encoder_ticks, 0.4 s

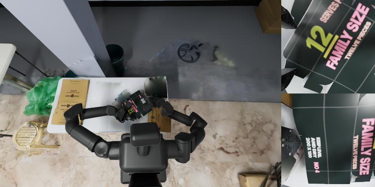R joints -33 -45 61 -123 39 33 63, 425 -53 102, 34 33 -88, 77 44 46, 0. L joints 96 120 67 -132 132 34 53, 249 123 93, 4 -20 -98, -45 -88 16, 84. Camera 64 12 1314, 33 0 -94, 0 -100 0
1674,1531,2746,647,2489,2429,2760,0,3140,3417,2816,550,3546,2431,2651,84

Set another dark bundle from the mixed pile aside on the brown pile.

1791,1427,2702,509,2487,2498,2721,0,3142,3508,2829,550,3542,2421,2661,82
